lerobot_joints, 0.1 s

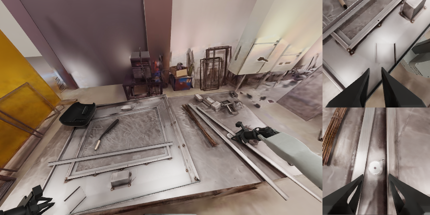R joints -12 -61 26 78 -31 -32 37, 594 -504 40, 45 29 -84, 56 -83 1, 63. L joints -44 25 52 -106 -10 16 79, 206 607 83, 43 -31 -85, -59 -81 0, 28. Torso joints -314. Base. Camera 156 60 750, 74 1 -67, 1 -100 -1
{"right_j1.pos": -12.3, "right_j2.pos": -60.8, "right_j3.pos": 26.3, "right_j4.pos": 77.8, "right_j5.pos": -31.0, "right_j6.pos": -32.1, "right_j7.pos": 36.9, "right_grip.pos": 70, "left_j1.pos": -44.1, "left_j2.pos": 24.6, "left_j3.pos": 51.5, "left_j4.pos": -106.0, "left_j5.pos": -9.7, "left_j6.pos": 16.0, "left_j7.pos": 78.8, "left_grip.pos": 31, "t1.pos": -314.3, "forward.pos": 0.0, "left.pos": 0.0, "turn_left.pos": 0.0}

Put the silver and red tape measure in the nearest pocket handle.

{"right_j1.pos": -13.8, "right_j2.pos": -59.4, "right_j3.pos": 27.2, "right_j4.pos": 76.2, "right_j5.pos": -30.0, "right_j6.pos": -32.1, "right_j7.pos": 37.0, "right_grip.pos": 70, "left_j1.pos": -44.1, "left_j2.pos": 24.6, "left_j3.pos": 51.5, "left_j4.pos": -106.0, "left_j5.pos": -9.7, "left_j6.pos": 16.0, "left_j7.pos": 78.8, "left_grip.pos": 31, "t1.pos": -314.3, "forward.pos": 0.0, "left.pos": 0.0, "turn_left.pos": 0.0}
